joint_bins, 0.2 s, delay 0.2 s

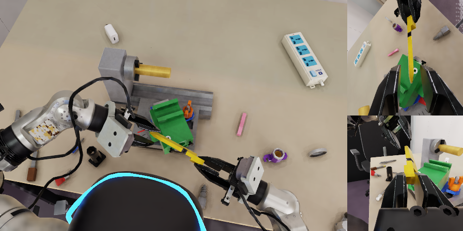R joints -12 -54 23 -13 53 -9 51, 234 -40 155, 20 98 4, 98 -20 -3, 12. L joints -47 76 -30 -21 -31 -6 -55, 251 67 187, 18 -82 -55, -75 25 -61, 26. Camera 46 -38 710, 44 13 -89, 28 -96 0

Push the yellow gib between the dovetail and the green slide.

174 97 102 89 143 119 114 0 136 130 120 127 116 142 123 205
